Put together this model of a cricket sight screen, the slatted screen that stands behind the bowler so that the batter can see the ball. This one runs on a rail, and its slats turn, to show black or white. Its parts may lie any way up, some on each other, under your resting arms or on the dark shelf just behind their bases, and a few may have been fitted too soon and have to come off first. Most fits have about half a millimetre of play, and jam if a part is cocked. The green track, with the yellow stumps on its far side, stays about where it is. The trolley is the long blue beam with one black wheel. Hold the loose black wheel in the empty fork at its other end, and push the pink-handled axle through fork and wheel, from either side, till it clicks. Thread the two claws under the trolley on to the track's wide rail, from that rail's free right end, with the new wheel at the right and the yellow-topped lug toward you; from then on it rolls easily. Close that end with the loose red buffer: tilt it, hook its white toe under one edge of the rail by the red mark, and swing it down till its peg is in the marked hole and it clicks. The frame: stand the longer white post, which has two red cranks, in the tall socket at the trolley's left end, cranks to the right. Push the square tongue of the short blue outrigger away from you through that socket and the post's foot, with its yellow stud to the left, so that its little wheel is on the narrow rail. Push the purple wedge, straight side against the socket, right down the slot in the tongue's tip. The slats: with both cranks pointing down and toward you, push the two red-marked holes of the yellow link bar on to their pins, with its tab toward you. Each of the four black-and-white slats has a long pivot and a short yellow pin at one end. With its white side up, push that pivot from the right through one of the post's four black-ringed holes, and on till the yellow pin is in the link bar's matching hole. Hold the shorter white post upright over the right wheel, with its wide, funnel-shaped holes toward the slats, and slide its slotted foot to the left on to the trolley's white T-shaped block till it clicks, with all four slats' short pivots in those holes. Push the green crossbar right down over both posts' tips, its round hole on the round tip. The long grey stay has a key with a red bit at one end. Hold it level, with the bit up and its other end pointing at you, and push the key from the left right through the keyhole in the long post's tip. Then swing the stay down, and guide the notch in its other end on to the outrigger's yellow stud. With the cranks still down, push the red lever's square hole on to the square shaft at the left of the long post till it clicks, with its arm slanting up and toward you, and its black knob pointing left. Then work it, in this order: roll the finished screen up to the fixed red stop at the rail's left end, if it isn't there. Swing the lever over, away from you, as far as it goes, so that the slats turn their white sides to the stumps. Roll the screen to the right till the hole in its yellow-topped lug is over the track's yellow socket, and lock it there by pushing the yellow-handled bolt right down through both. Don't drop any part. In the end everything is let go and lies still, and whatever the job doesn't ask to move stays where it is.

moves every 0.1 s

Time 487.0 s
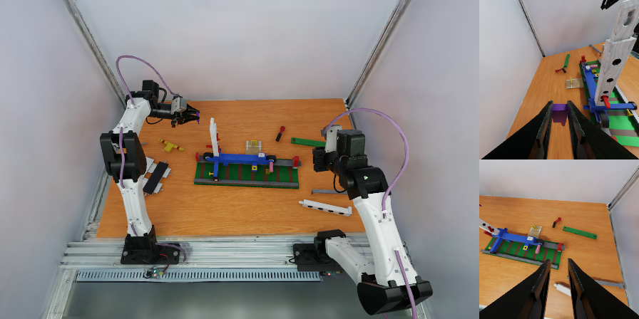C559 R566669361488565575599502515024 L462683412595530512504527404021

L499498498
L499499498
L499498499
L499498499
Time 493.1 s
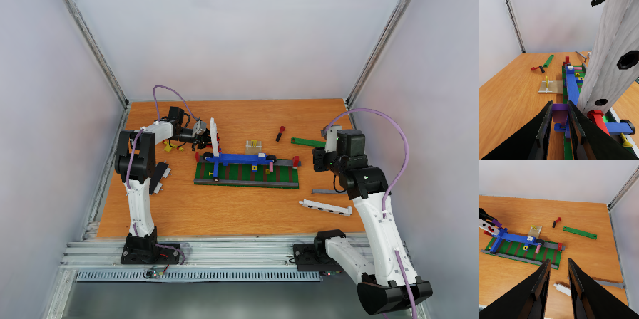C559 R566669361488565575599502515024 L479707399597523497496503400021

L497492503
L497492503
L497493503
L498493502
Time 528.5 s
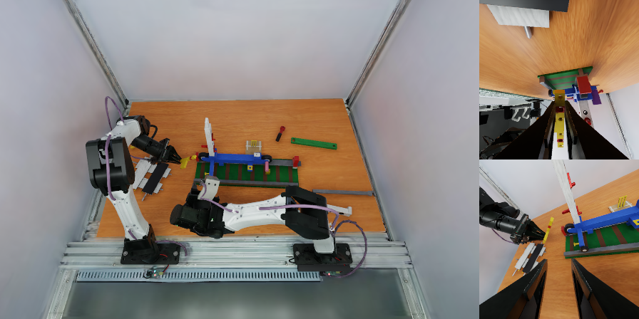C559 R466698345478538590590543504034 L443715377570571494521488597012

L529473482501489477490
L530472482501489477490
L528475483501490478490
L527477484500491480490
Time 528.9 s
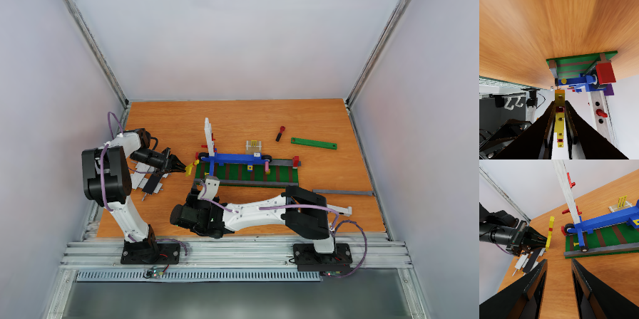C559 R466698345478538590590543504034 L449713368580560499510489599012

L525479490501492482490
L525481490500494484490
L523482491500495485490
L518481498501496488490
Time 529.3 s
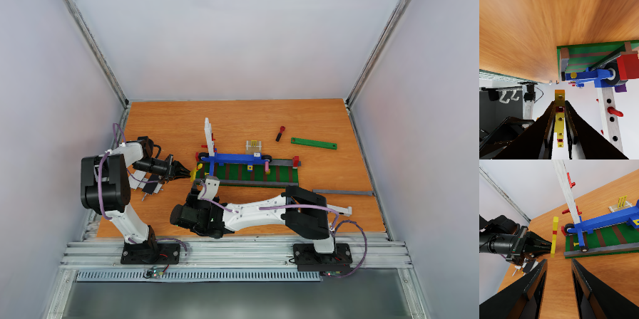C559 R466698345478538590590543504034 L454713362585553502505490599012

L515482500501497489490
L514483501501498490490
L514484500501499491490
L514484498500499491490
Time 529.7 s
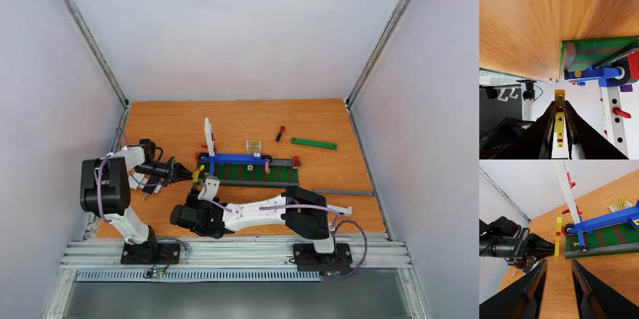C559 R466698345478538590590543504034 L456713360586551502503490599012

L513483499501499491490
L513483499500499491490
L512484499500500492490
L511483501500500492490
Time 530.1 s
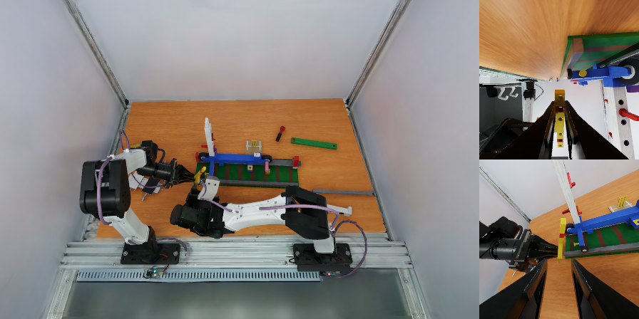C559 R466698345478538590590543504034 L458713358587549502504490599012

L509483502501499493490
L507483503501499493490
L507483503501499493490
L507483504501499493490
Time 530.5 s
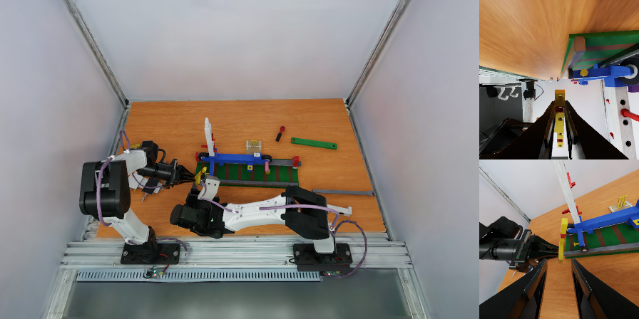C559 R466698345478538590590543504034 L459713358587549502503490599012

L507483504501499493490
L506484504501500493490
L504488503501500495490
L502492503500500497490
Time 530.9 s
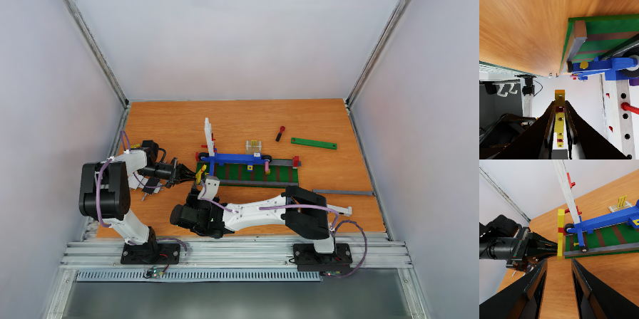C559 R466698345478538590590543504034 L460710358590544503502490599012

L501495503
L500496503
L500498502
hold
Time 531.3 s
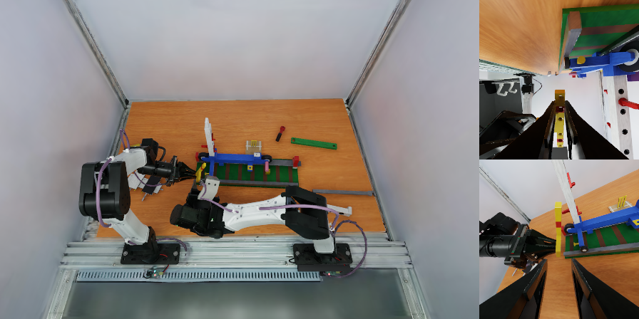C559 R466698345478538590590543504034 L460708360590543503502489599012

L500502499
L499503499
L499503499
L499503499
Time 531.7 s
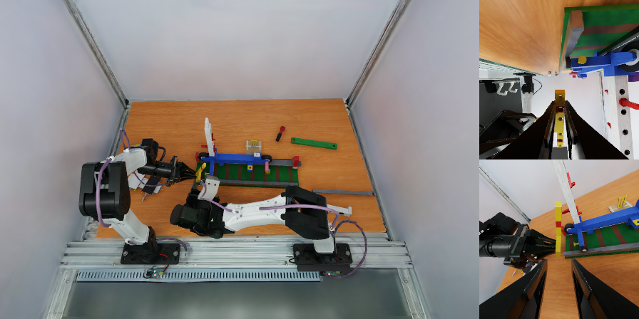C559 R466698345478538590590543504034 L461708359590543503502490599012

L499503500
L499503500
L499503500
L499502500
R498500506500501501500 L499502500
R496500512499503501500 L499502500
R494501515 L499502500
R492503517 L499502500
R493506511
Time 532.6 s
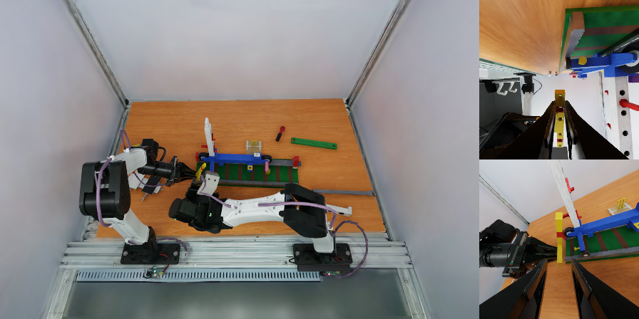C559 R466697349481537591590544501034 L461709359590543502502490599012

R493509508
R491507507
R490506508
R491506509
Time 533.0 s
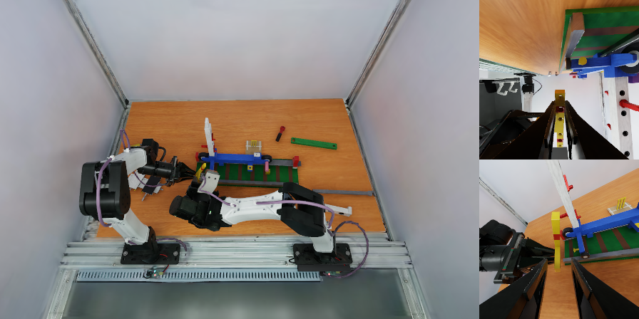C559 R466699351482538591590543500034 L460709359590544502502490599012

R492507509
R492507509
R492507507
R493507504
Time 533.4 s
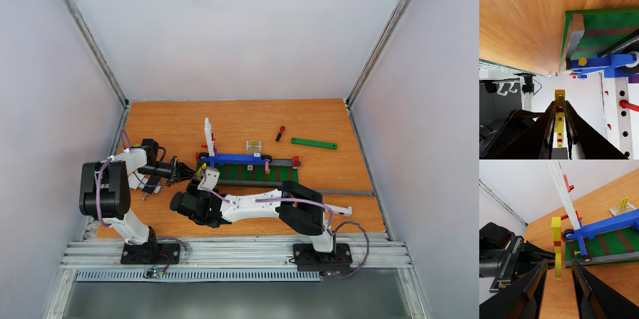C559 R466699354482538591590544500034 L460709359590544502502490599012

R494508502
R494507500
R494507500
R495507500
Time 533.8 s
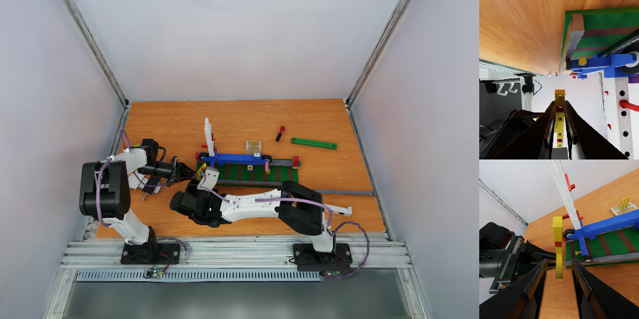C559 R465699354481538591590544500034 L460709359590544502502490599012

R496507500
R497504500
hold
hold
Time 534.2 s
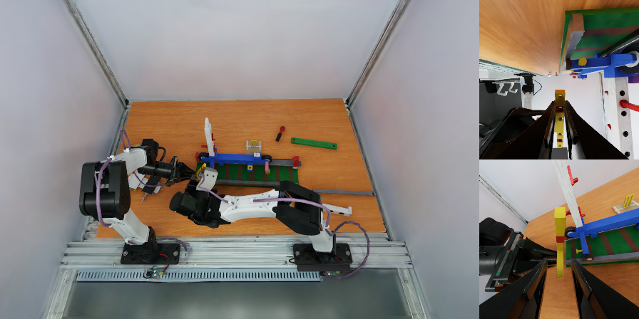C559 R464701354480538590590544501034 L460709359590544502502490599012

hold
R501500501500501500467
R501500501500501500467
R501500500500501500480
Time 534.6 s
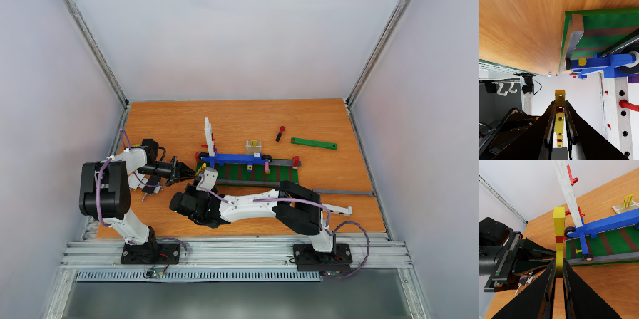C559 R464701354480538590590543501008 L460709359590544502502490599012

R500499500500501500494
R500499500500501500494
R500499500500501500494
hold
hold
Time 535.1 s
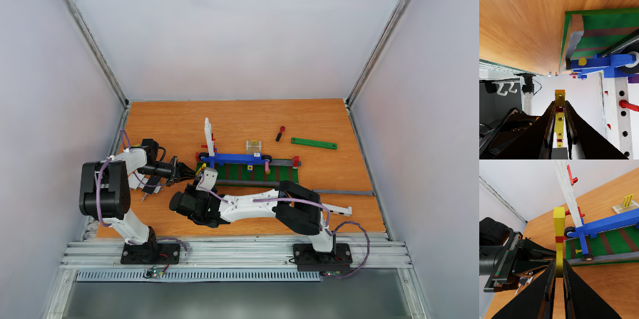C559 R464701354481539590590543501008 L460709359590544502502490599012

hold
hold
hold
hold
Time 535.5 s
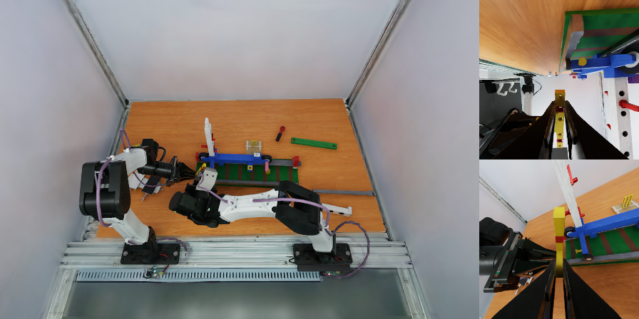C559 R464701354481539590590543501008 L460709359590544502502490599012

L501500500500500500516
L500500500500500500516
L500500500500500500515
hold
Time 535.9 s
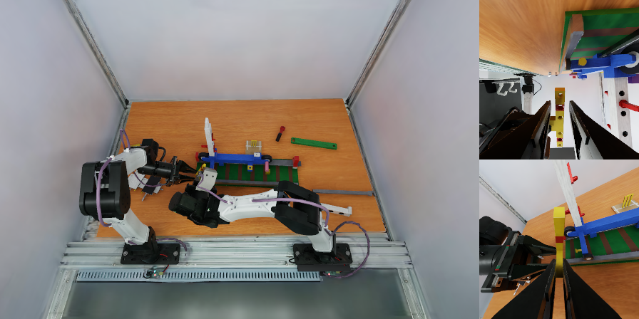C559 R464702354481539590591542501008 L460709359590544502502490599027

R500497501
R500497500
R500497500
R500497500
R501498501
R507496493500500496494 L495497497
R514494485499499491494 L489495495499501500500
R525489493499499485494 L485492495
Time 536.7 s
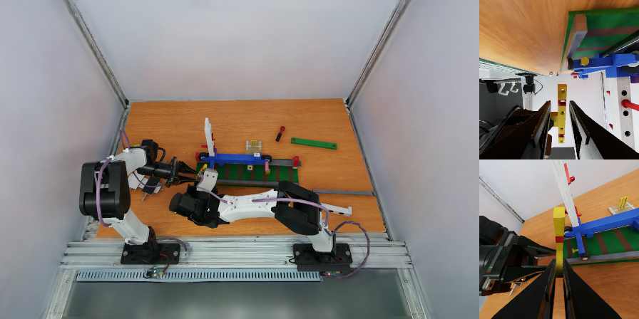C559 R466703353484540590593538500008 L459709358590544501503490599027

R533481503498499482494 L482490497
R531476508499499486494 L486492499
R533478519499499486494 L488494498
R534485526498499484494 L488495499500501501500
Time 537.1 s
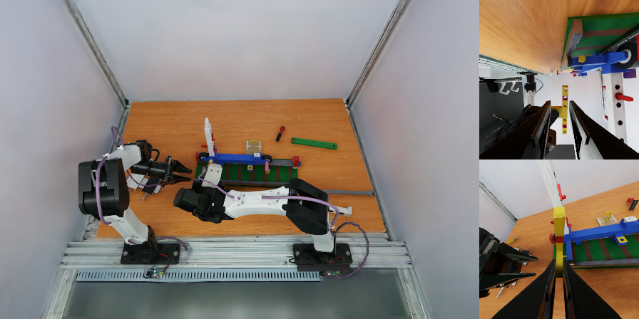C559 R474697356490542590596527498008 L456706358590543501503490599027

R536493531496498482494 L486495502
R528499521496497484494 L488496502
R525503521495496486494 L490496503501499502500
R522505522495496487494 L491497503502499502500
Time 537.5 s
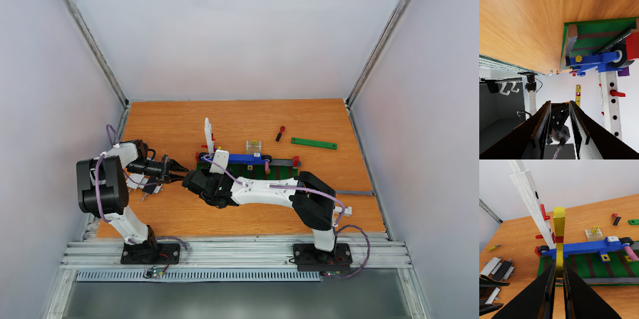C559 R482695366498543590598517495008 L453706358590543502503489599027

R523507529494496487494 L490497505503498503500
R519504524495497490494 L491496505503498503500
R513508526495498492494 L494494503508498505500
R506512527495497493494 L498492500513498507500
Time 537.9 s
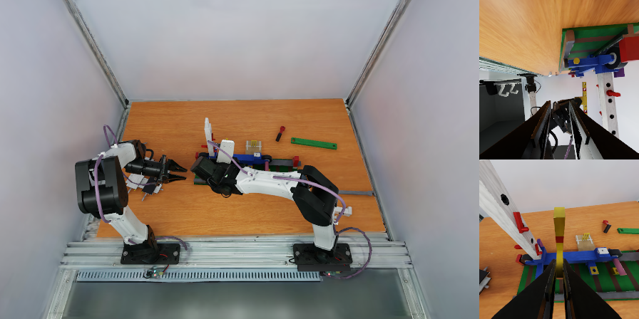C559 R489696376505546588600505492008 L451705359589545505502486599027

R500512521496496495494 L499492500513498507500
R490512517497496497494 L501492497516497508500
R481512510497496498494 L501494497517495509500
R470507504498495500494 L501495496521494509500
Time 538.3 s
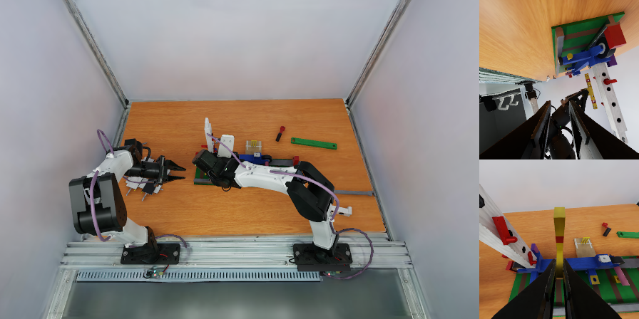C559 R489699383508547588600501490008 L451702357585550515501470595027

R467504501498494501494 L502491498524493509500
R476505496497495500494 L501489502526492508500
R485506494497495499494 L501489504525491507500
R491507494497496498494 L501488506526491506500
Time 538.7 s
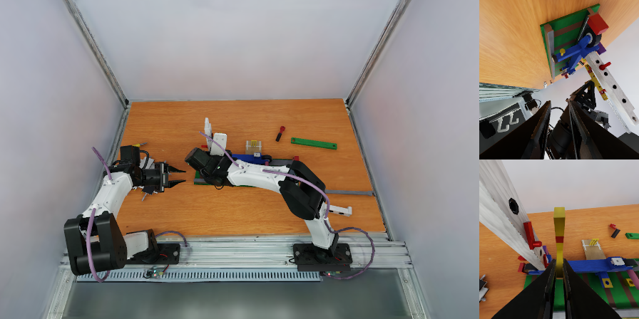C559 R484698384506546588600503492008 L452699354580550532498448585027

R494508494497496498494 L500485507526491505500
R494508494497496498494 L500484507525491503500
R494508495497496499494 L499485507523491501500
R494508495497496499494 L499487507520493500500
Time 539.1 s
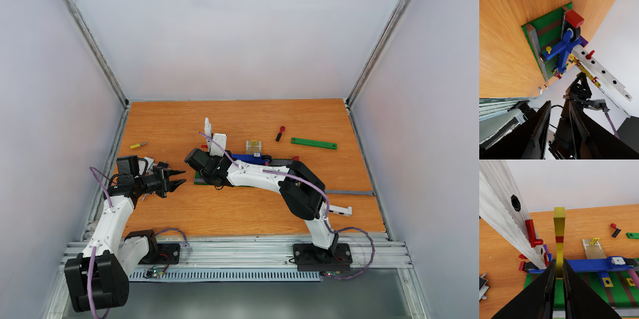C559 R483698383505547588600503493008 L453695352576543548495430571027

R496507496497497499494 L499488506517494500500
R498505497498498499494 L500487506516495500500
R500504499 L500489505514495500500
R501502500 L500491503513496500500
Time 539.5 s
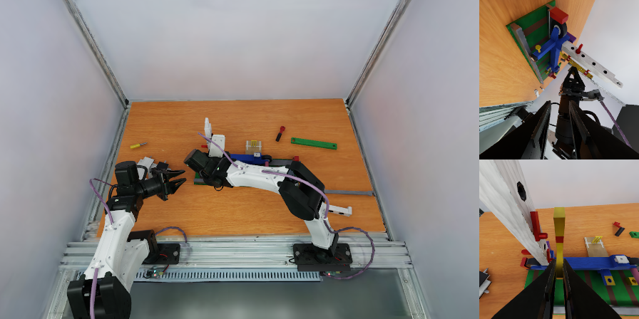C559 R482699382503549587600502495008 L453692351574536556492421561027

L499492503512496499500
L499493504509497500500
L499494505507497500500
L499494507505498500500
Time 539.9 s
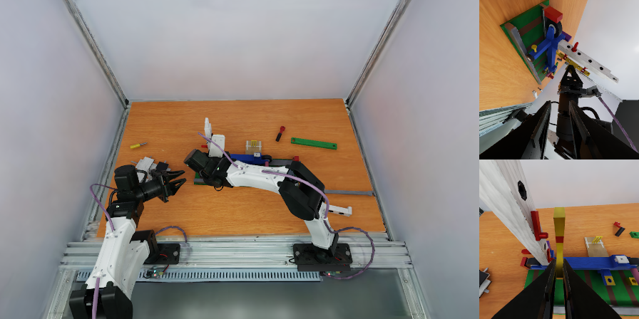C559 R482700382503549587600502496008 L453691350574533559491418557027

L499495507505498500500
L499496506505498500500
L499497506504498501500
L499497505504499501500
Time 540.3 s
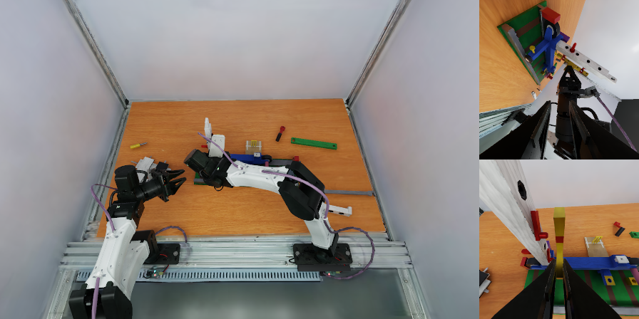C559 R482700382503549587600502496008 L453691351573531561490417555027

L499496504503499501500
L499497502
hold
hold
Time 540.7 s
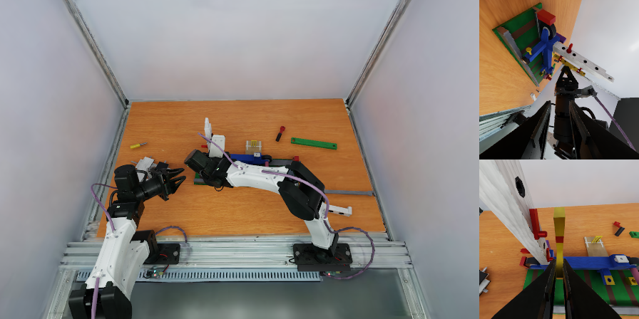C559 R482700382503549587600501496008 L453690352572530562490416553027

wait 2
R498499500500500500494
R496499500499499499494
R495499500499498500494
R493498501
R491496501
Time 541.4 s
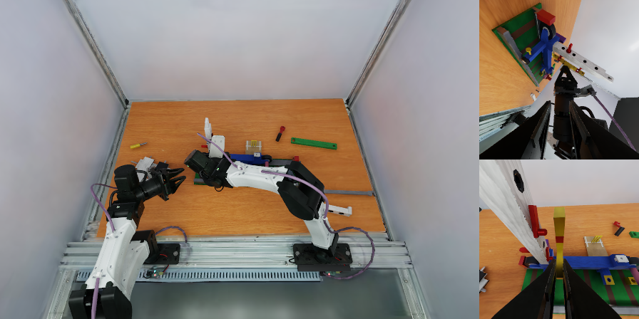C559 R482701382503550587600500496008 L453690352572530562490416553027

R490495501
R488494501
R487492501
R487492500
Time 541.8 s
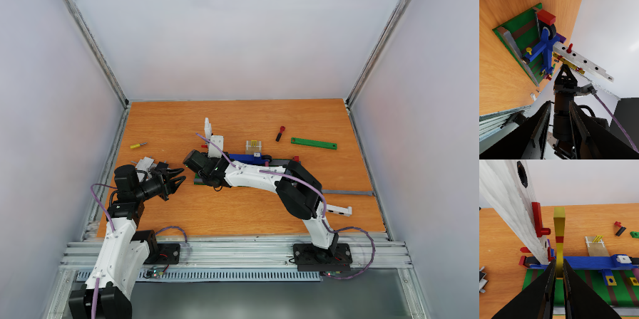C559 R481701383504550587600500496008 L453690352572530562490416553027

R487492499
R486493499
R485492499
R487492499
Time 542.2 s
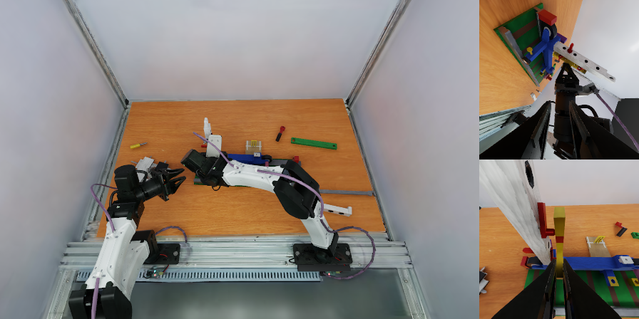C559 R480701383504550587600498496008 L453691352572531562490416553027

R489492498500498503494
R489492498500498503494
R488492498500498504494
R488493498500498504494
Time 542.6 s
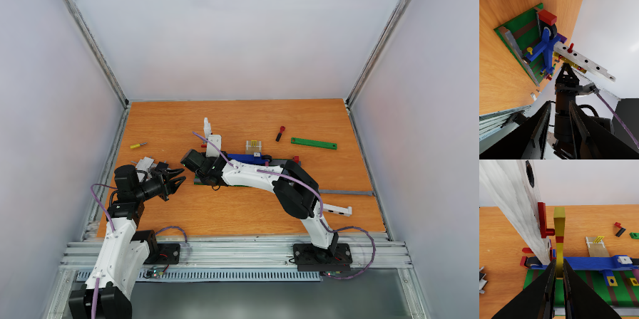C559 R480701383505550586600498496008 L453691352572531562490416553027

R489493498500498504494
R489493498500498504494
R489493498500498504494
R490494498501498504494
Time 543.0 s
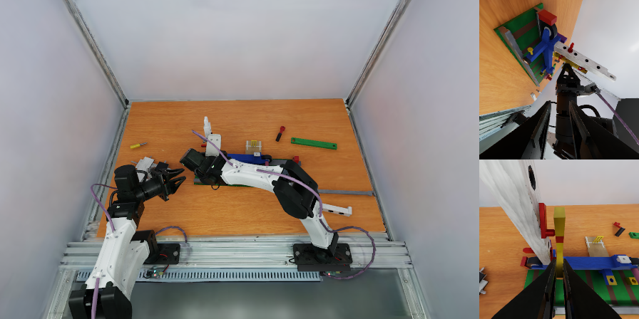C559 R480701383506551586600498495008 L453691352572531562490416553027

R490495498501498504494
R490496498501497503494
R490496498501497503494
R491496499501497503494
R491496499501498503494
R491496499501498503494
R491496499501498503494
R491496499501498503494
R491496499501498503494
R491496499501498503494
R491496499501498503494
R495496500500498502494
R498497501
R498497501
R501497501499498502494
R504496501498498501494
R506496502
R509496502
R509495502
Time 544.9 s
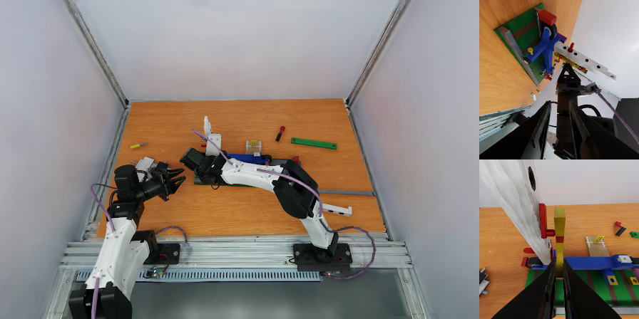C559 R479701383505551586600499495008 L453691352572531562490416553027

R509495502
R509494501
R509494501
R509494501
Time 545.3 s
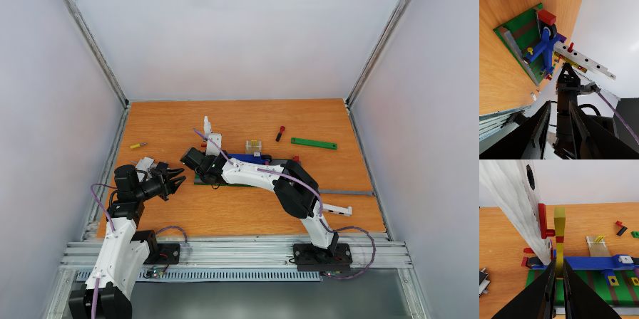C559 R479701383504552585600499496008 L453690352572531562490416553027

R509494501
R508494501
R507495502
R507497503
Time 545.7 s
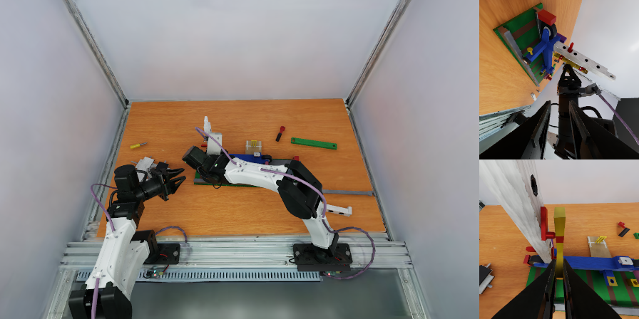C559 R480700383501553585600500499008 L453690352572531562490416553027

R507499503501503499494
R507502502500503498494
R507502502500503498494
R507502502500503498494
R507502501500503498494
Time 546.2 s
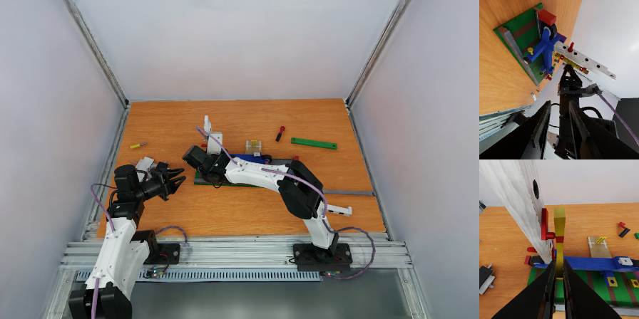C559 R480699383500553585600501499008 L453690352572531562490416553027

R506502501500503498494
R505502500500503498494
R505501500500502498494
R503500501
